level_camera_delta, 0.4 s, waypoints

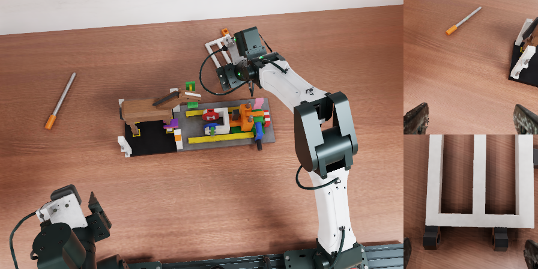R 110 888 512, -21 87 44, 90 0 43, 89. L -245 691 93, -31 58 76, 93 0 37, 63. Camera 910, 1 94 33, 100 -1 0

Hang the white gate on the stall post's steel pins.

R497506501499501500499 L500500500500500500499
